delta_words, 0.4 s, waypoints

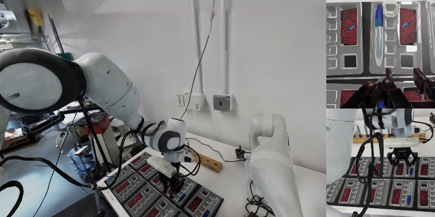R -68 570 434, -26 93 -27, -70 1 71, 37. Camera 644, -5 34 94, 99 16 0

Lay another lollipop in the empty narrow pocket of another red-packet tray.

R right 41 up 15 away 135 tipaway 23 tipright 22
